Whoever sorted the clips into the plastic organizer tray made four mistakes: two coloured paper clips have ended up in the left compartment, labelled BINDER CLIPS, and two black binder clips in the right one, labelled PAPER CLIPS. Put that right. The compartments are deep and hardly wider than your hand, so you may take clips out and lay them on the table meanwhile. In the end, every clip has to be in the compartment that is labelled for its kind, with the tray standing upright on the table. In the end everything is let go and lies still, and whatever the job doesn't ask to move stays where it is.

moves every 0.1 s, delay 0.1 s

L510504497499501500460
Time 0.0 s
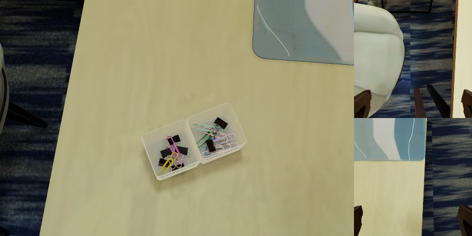C574 R590625302504588547600499494090 L411626310503589546600499495090

L520509494499503500460
L531513490499504501477
L536513488500504501500
L536511488501502501500
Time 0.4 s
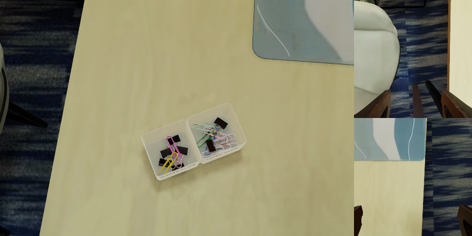C574 R590625302504588547600499494090 L419631308506590542599498489049

L535512489501501501500
L534513490500500501500
L534513491500500501500
L534513492500499501500
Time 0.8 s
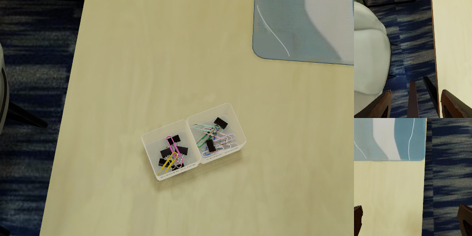C574 R590625302504588547600499494090 L432636304509591540598499480049

L534513491501499500500
L534513491501499500500
L534514492501499500500
L534514493501499500500
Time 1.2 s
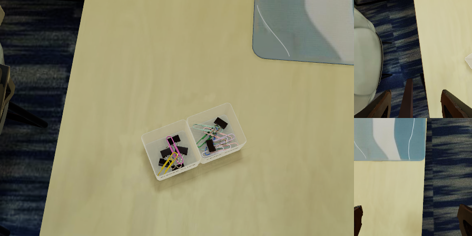C574 R590625302504588547600499494090 L445641299510592537597500474049

L535516493500500501500
L535519494499500501500
L536519494499500501500
L535520493500500501500
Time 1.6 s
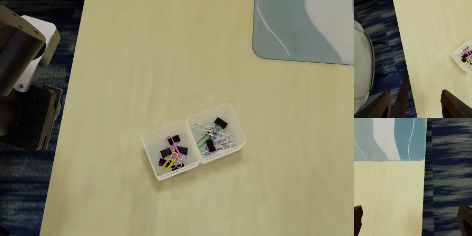C574 R590625302504588547600499494090 L458647295512593534595500469049

L536520493500500501500
L535521493500500501500
L535521494500500501500
L535523494500501501500
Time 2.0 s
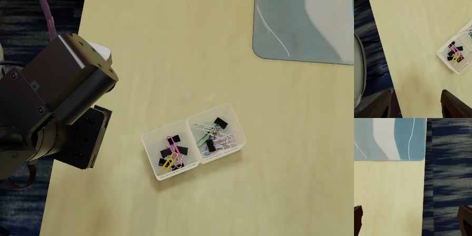C574 R590625302504588547600499494090 L470654292512594531593500464049

L535524493501501501500
L535524493501502501500
L535525493501502501500
L535525494500502501500
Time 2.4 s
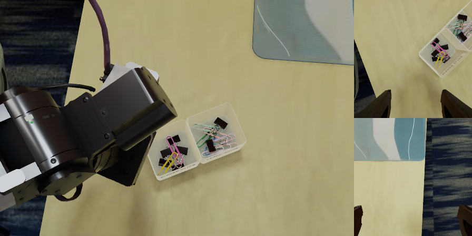C574 R590625302504588547600499494090 L482662288512595529591501459049

L533523495
L525515497501500500500
L523508499502500499500
L521504500502500498500
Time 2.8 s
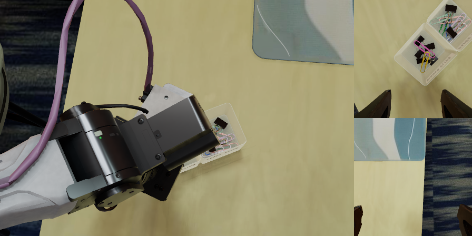C574 R590625302504588547600499494090 L490671285511596526590502456049

L521504500502501499500
L519505500
L516504500
L514502500502500499500
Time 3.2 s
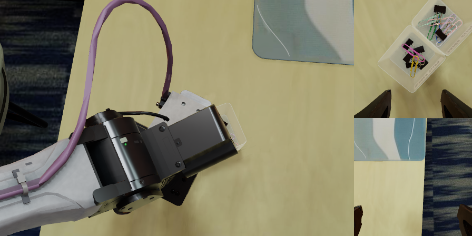C574 R590625302504588547600499494090 L496674284512596526589501455049

L510499501
L510499502
L510500502502500500500
L512501501
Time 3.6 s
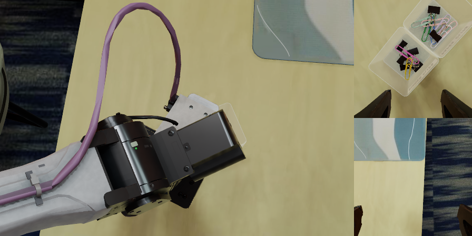C574 R590625302504588547600499494090 L498675284513596526589501454049

L511501500
L508499501
L505498502
L504497503
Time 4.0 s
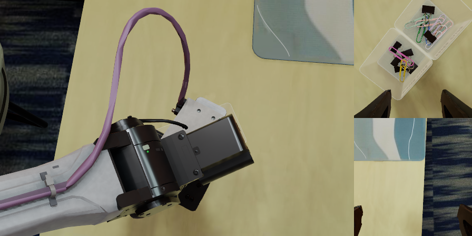C574 R590625302504588547600499494090 L500676283513596526588501453049

L504497503
L503497502
L503497502
L503497503
L503497503
L503497502
L503497503
L503497502
L503497502
L503497503
L503497503
L503497503
L503497502
L503497503
L502498502
L501498501
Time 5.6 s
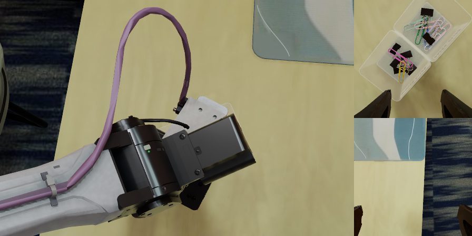C574 R590625302504588547600499494090 L500676283513596526589500454049

L501498501
L501498501
L501499501
L501499501
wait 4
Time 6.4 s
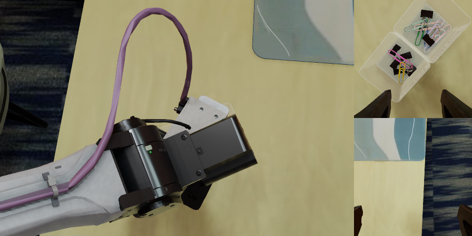C574 R590625302504588547600499494090 L501676284513595527589501454049

hold
hold
hold
hold
